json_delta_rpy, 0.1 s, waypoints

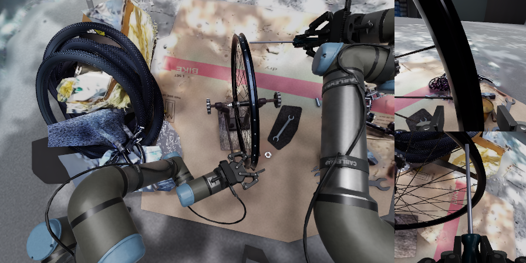R 835 -293 612, 20 72 -66, 87 18 47, 24. L 440 -265 424, 59 -77 -24, -77 -63 11, 62. Camera 350 -158 1227, 19 18 -97, 25 -96 -13

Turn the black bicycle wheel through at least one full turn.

{"right": {"position": {"x": -0.5, "y": 0.0, "z": 0.5}, "rotation": {"roll": 0.1, "pitch": 0.0, "yaw": -0.5}, "grip": 0.00}, "left": {"position": {"x": -3.6, "y": -0.8, "z": -33.9}, "rotation": {"roll": 3.1, "pitch": -6.5, "yaw": -0.1}, "grip": 0.70}}
